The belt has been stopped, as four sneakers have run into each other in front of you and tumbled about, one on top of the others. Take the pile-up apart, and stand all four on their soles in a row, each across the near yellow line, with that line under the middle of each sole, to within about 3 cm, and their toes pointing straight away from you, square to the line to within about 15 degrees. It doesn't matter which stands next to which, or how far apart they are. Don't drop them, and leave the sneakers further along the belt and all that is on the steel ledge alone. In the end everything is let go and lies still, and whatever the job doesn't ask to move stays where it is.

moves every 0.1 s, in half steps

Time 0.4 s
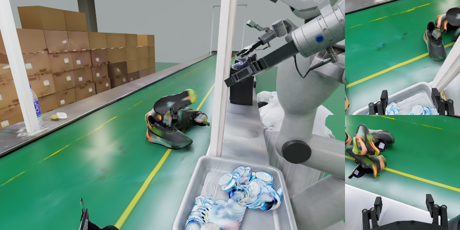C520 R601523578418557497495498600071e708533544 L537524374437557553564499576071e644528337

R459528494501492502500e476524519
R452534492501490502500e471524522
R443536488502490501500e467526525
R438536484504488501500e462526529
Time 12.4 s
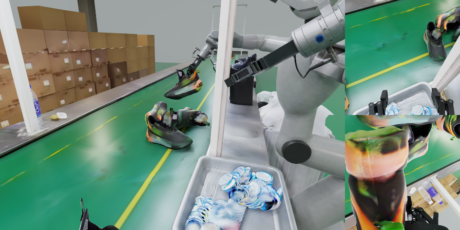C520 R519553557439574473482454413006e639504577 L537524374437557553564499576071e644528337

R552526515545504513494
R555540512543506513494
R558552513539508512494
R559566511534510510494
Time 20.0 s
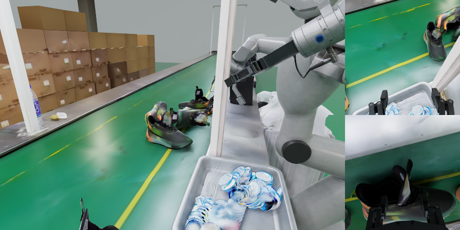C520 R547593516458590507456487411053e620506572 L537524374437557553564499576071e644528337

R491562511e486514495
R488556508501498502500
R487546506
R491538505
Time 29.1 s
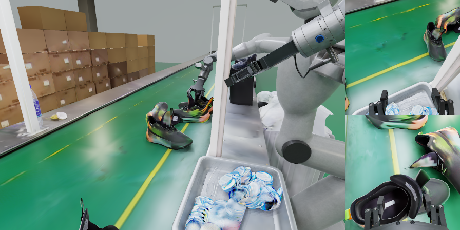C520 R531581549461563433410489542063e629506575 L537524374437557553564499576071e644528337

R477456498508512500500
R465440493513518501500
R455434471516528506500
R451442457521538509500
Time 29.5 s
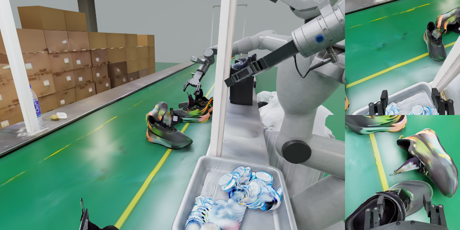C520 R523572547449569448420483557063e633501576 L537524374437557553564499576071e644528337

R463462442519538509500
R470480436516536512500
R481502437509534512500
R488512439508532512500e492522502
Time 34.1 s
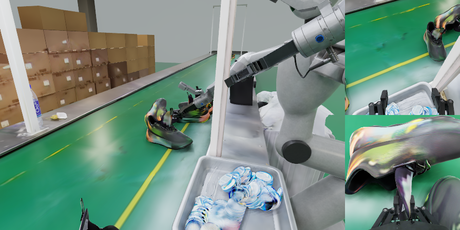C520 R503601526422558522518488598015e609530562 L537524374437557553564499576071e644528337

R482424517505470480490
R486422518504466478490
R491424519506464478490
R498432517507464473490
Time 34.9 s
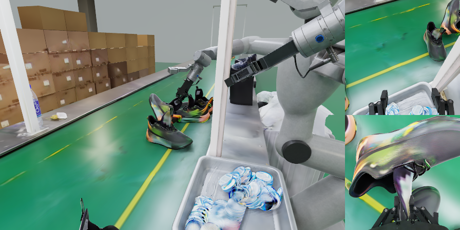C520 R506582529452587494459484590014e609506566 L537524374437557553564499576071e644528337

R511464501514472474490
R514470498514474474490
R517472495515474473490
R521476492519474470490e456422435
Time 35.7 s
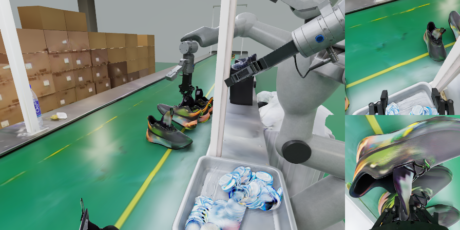C520 R519577524499600507424495564013e592484540 L537524374437557553564499576071e644528337

R523492477526484472490
R519494478521488478490
R513496480516492483490
R507496488510496491490e486510471
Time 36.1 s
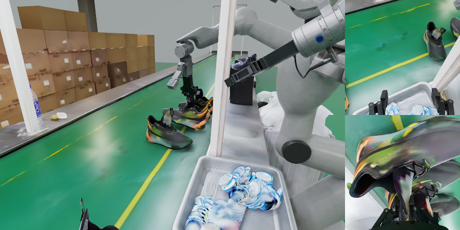C520 R523576519514597521418499558013e586483525 L537524374437557553564499576071e644528337

R502498491507496494490e491512488
R502500493
R499500496
hold
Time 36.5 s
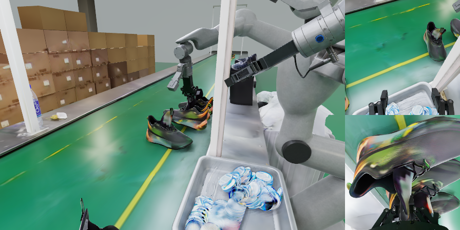C520 R524576518516596523418500557013e585484524 L537524374437557553564499576071e644528337

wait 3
R498496492497498503490
R499494488493498506490
R498490469491496506490
R498488455494496508490
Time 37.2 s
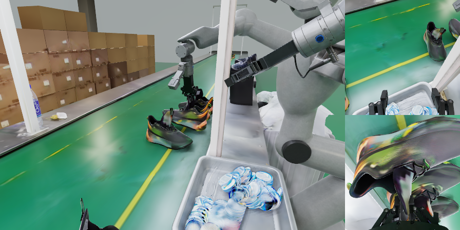C520 R524576514512597519417499555013e586484526 L537524374437557553564499576071e644528337

R501500456500500506490
R502512470503504503490
R502518483
R504520491
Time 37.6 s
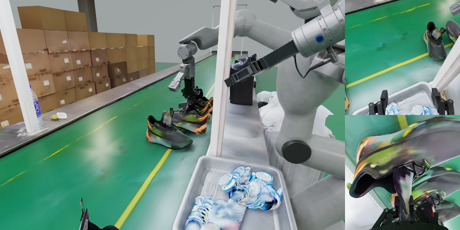C520 R524578509509598520417496556013e585484525 L537524374437557553564499576071e644528337

R499510496499500498540
R501506496499500498540
R501506496501500498540
R497504497500500500524
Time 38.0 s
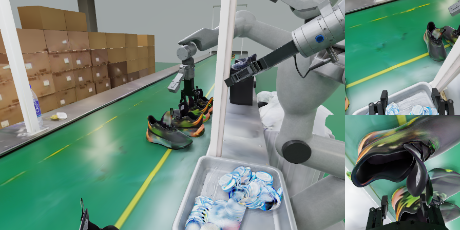C520 R523578508510597520417497556055e584486524 L537524374437557553564499576071e644528337

R485504492500500500512
R475504486500500500505
R472504481
R473504483
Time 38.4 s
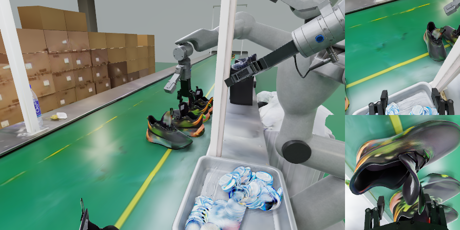C520 R518578505510598520417497556063e582488519 L537524374437557553564499576071e644528337

R475504486
R480504489
R490504494
R498504499
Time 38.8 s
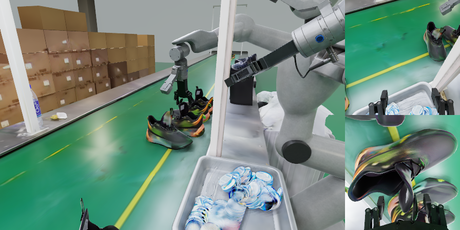C520 R515579503509598520417496556063e581491514 L537524374437557553564499576071e644528337

hold
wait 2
R499500496496498501500
R495496491495498503500
R487486476485494512500
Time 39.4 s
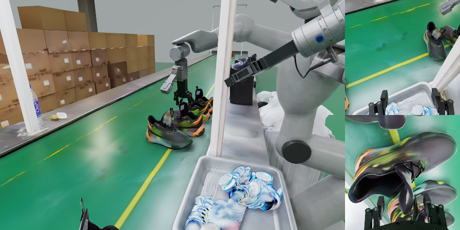C520 R514579503508598519417497556063e581491515 L537524374437557553564499576071e644528337

R477476463477492521500
R472462441472490528500
R467456422473488536500
R471458415479490537490
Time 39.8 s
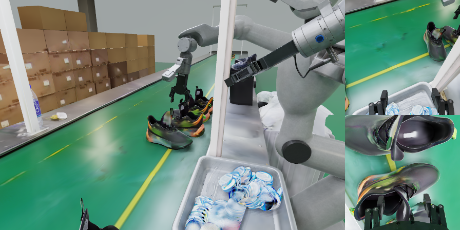C520 R506572490483598500415485550062e584488528 L537524374437557553564499576071e644528337

R477464415486494533490
R488474425494494522493
R493480438498496515500
R497486457498498509500
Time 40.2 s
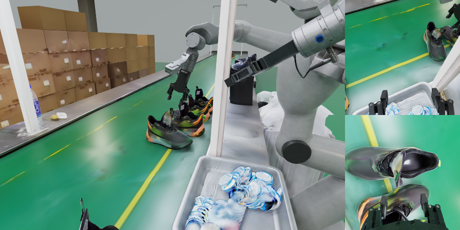C520 R503566478467594496417473549054e585491530 L537524374437557553564499576071e644528337

R502494468499498504500
R500496485e501484487
R504500491e501482489
R497496505
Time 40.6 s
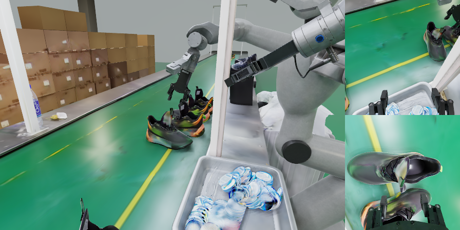C520 R503566473466594496417472548054e584490528 L537524374437557553564499576071e644528337

hold
hold
hold
R494510500498500499500
R489524499
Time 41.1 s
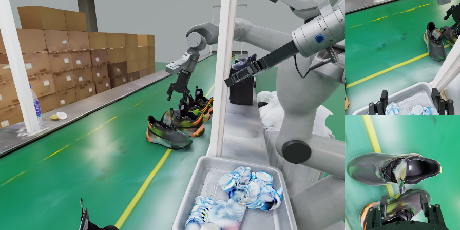C520 R503566473466594495417472548054e584490528 L537524374437557553564499576071e644528337

R483548498493500498500
R478562496489500497500
R481560499493502496500e487528483
R487552497e488522478
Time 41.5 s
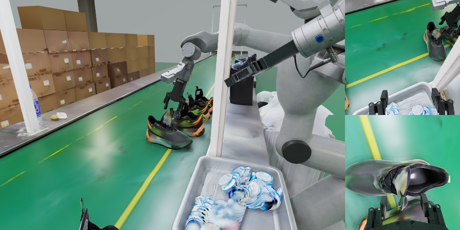C520 R498577472467594489417476550054e582496526 L537524374437557553564499576071e644528337

R491534498
R496524499
R498510499502500499460
R500506500502500499460
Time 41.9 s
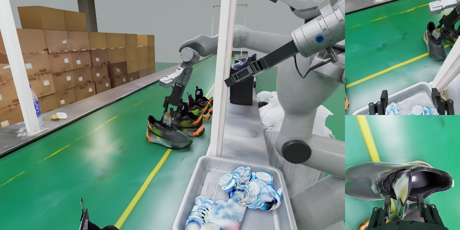C520 R497581472467594490417476550033e581498524 L537524374437557553564499576071e644528337

R500502500500500500460
R501502502500500500476
R501502502500500500488
R501502502500500500492
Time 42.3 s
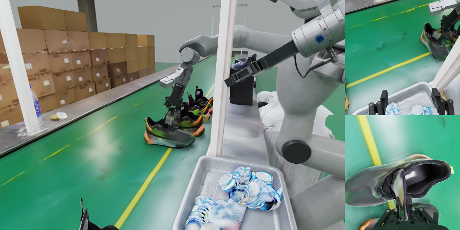C520 R497581472467594490416476550008e581498524 L537524374437557553564499576071e644528337

R499500502500500500492
R498500501500500500493
hold
hold
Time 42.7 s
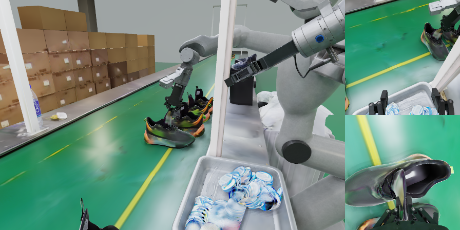C520 R497581472468594490416476550008e581498525 L537524374437557553564499576071e644528337

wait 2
R501498496499496502493
R504496493499492504493
R509490487499482511493
R511482480498472515493
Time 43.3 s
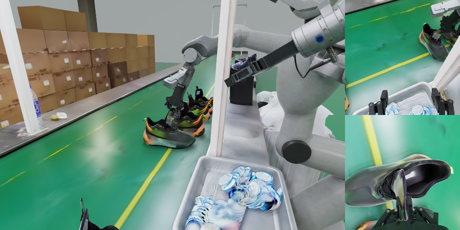C520 R498581470464593487414473544008e582497527 L537524374437557553564499576071e644528337

R515476477497458519493
R516474475497450521493
R520476476501446518493
R519476478505444517493
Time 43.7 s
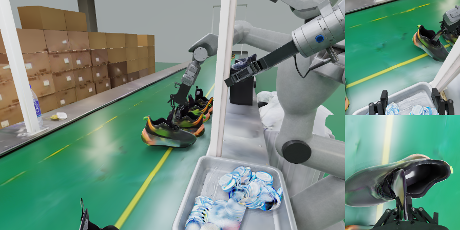C520 R501576464459587472409461512008e585492533 L537524374437557553564499576071e644528337

R518478483507444517493e512492520
R517480485508444514493e509500516
R514484484508446512493
R513486486510446514493
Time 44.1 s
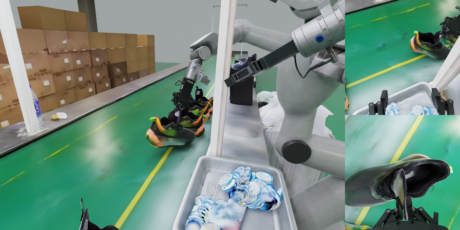C520 R505573460464584460417452471008e587491536 L537524374437557553564499576071e644528337

R511486493512446515493
R510486491512446515493
R507488494513446517493
R508490498513446517493e496510499
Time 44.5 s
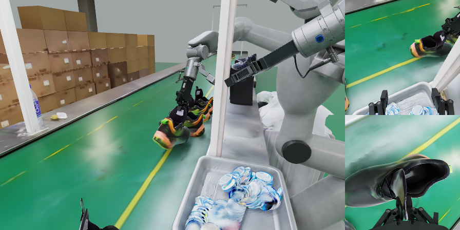C520 R508571459474585455448448432008e587489534 L537524374437557553564499576071e644528337

R506492500511446518493e496514501
R508492498509446518493
R506494500509446518493
R507494502509446518493
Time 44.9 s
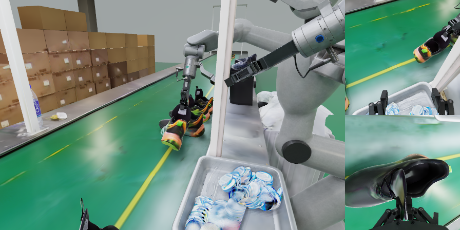C520 R510570459481586453488450414008e586491534 L537524374437557553564499576071e644528337

R503496505507450519493
R505496505505452517493e495526505
R507496502504454514493e493530504
R505494503503458512493
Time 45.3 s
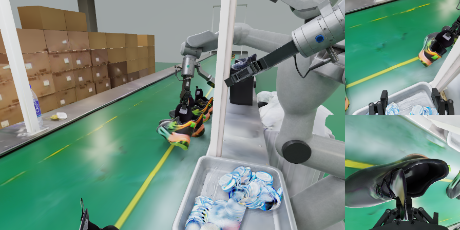C520 R512570462488587453526457414008e585495534 L537524374437557553564499576071e644528337

R503496505503460512493
R505494503503462510493
R503496503503464510493
R502494501503466510493e494486479
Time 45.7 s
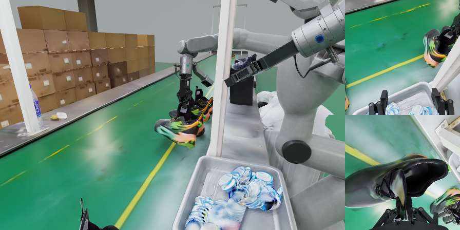C520 R512570464495589454553463423008e583499532 L537524374437557553564499576071e644528337

R505496505506464507493e496464468
R501494518513458511493
R497492521518456512493
R500494523522452513493
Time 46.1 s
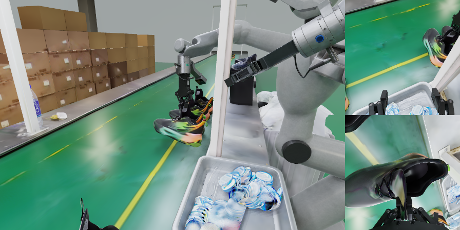C520 R513570467502593463577474441008e582492524 L537524374437557553564499576071e644528337

R499492525526454512493
R499492525528460511493
R497492519526470512493
R498492515521478509493
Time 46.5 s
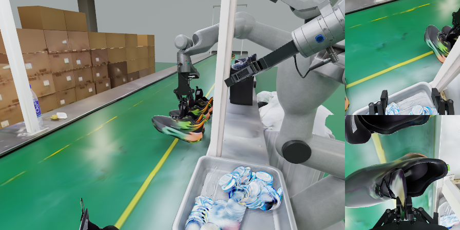C520 R513570472503598481591490460007e582487516 L537524374437557553564499576071e644528337

R501494510514486505493
R500496506509492504493
R501496502505496503493
Re499504504
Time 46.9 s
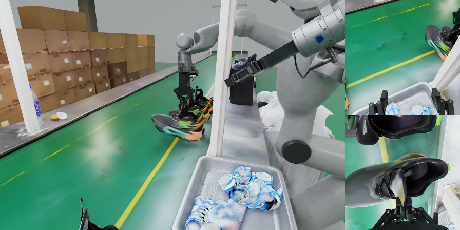C520 R513569474501599488593495465007e583485514 L537524374437557553564499576071e644528337

Re498508507
R501500496
hold
hold
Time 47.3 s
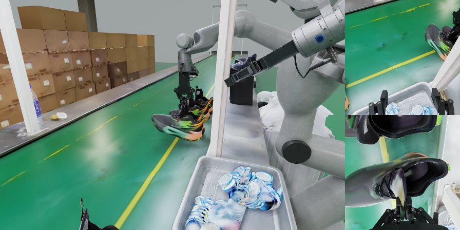C520 R513569473501599487593494465007e583486515 L537524374437557553564499576071e644528337

hold
hold
hold
hold
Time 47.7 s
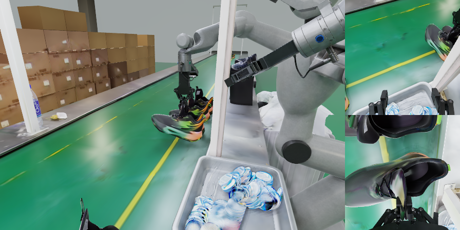C520 R513569473501599487594494465007e582486515 L537524374437557553564499576071e644528337

hold
R501502502
R501504504
R504514515497500495493
R508522529492498492493
R506526531494500493493
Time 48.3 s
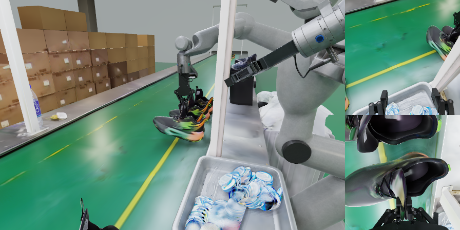C520 R514572477504599484593490466007e582488518 L537524374437557553564499576071e644528337

R504526524497500495493
R504524507
R501520504
R500512500500500500540
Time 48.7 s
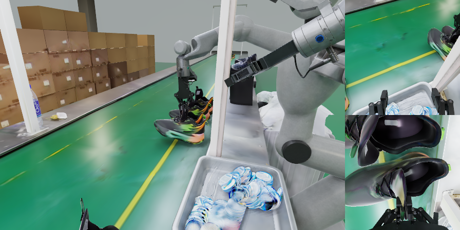C520 R515576479506598483593488466007e582490519 L537524374437557553564499576071e644528337

R500506500500500500540
R499506496498500501540
R495504495498500501529e497514505
R484504488497500503516
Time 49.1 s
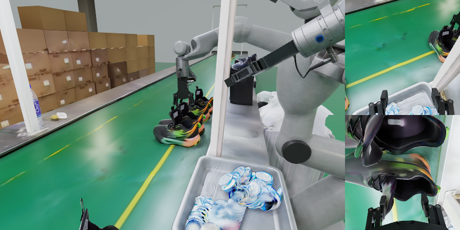C520 R513576478505598482593489466059e581492519 L537524374437557553564499576071e644528337

R478504479493500504508
R471504477493498504500
R469504477493498504500
R476506482495500505500
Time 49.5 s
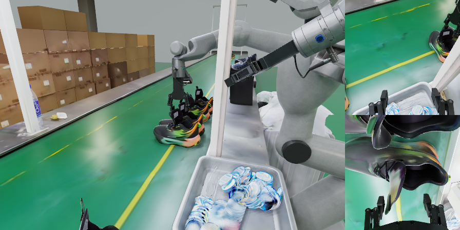C520 R507576475501597477594491466063e580496516 L537524374437557553564499576071e644528337

R482506486495500503500
R491504490
R500504494
R503502495
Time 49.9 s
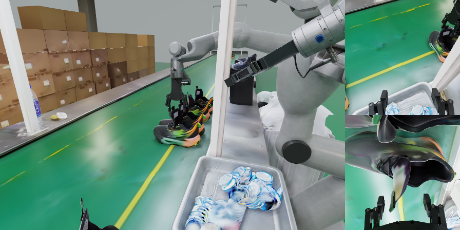C520 R505577473500597475594491466063e579498515 L537524374437557553564499576071e644528337

R503502495
hold
R501502498
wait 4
R501504502501502502500
R501506502
R499508504501508502500
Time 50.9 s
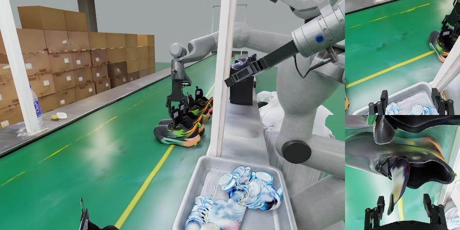C520 R505578473499597476593492465063e579498516 L537524374437557553564499576071e644528337

R494512508501514504500
R498514509501512502500
R500516508499510502500
R499510504499508502500
